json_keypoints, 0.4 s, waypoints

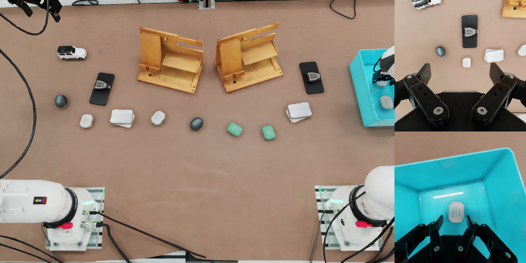R 508 -756 31, 24 -4 -97, -20 -98 -1, 68. L 541 508 419, -4 6 -100, -23 -97 -5, 88. Camera -48 26 1045, 32 2 -95, -1 -100 -3
{"right": {"points": [478.9, -751.0, 147.0, 516.4, -713.0, 30.8, 498.7, -799.3, 30.3]}, "left": {"points": [545.4, 501.4, 538.6, 528.5, 455.8, 416.3, 553.3, 560.6, 421.3]}}

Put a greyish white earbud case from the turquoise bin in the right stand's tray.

{"right": {"points": [483.8, -754.0, 138.3, 521.0, -716.3, 22.0, 503.2, -802.6, 21.6]}}
